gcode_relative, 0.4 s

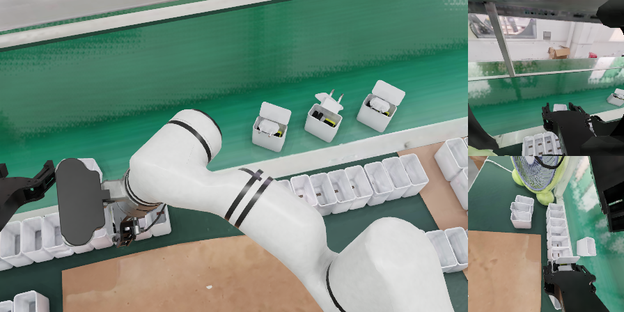R 471 115 50, 21 38 -90, 97 -1 23, 58. L 524 213 161, 81 -15 -57, -17 -99 2, 62. Camera 185 -12 706, 47 -11 -87, -23 -97 0

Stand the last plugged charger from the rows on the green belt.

T1 G91 G1 X0.6 Y-0.7 Z0.0 A-0.1 B0.0 C0.1 S17.8
